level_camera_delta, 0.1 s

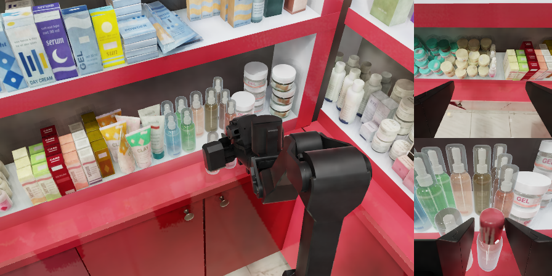R 53 654 630, -35 35 87, 93 0 38, 35. L -414 452 335, -33 66 68, 90 2 43, 86. Camera 724, 0 73 69, 100 1 0

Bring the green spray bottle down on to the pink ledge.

R499478494500500500501 L500500500500500500500
